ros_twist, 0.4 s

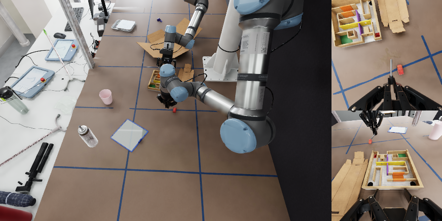R 414 62 13, 11 58 -81, 98 -18 0, 79. L 389 406 57, -1 -3 -100, -93 38 0, 12. Camera 372 1111 1020, 2 -57 -82, -100 -3 -1

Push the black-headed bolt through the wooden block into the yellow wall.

right_twist: {linear: {x: 0.000, y: 0.000, z: 0.000}, angular: {x: 0.00, y: 0.00, z: 0.00}}
right_gripper: {position: 0.080}
left_twist: {linear: {x: 0.041, y: -0.136, z: 0.053}, angular: {x: -0.01, y: 0.02, z: 0.26}}
left_gripper: {position: 0.000}
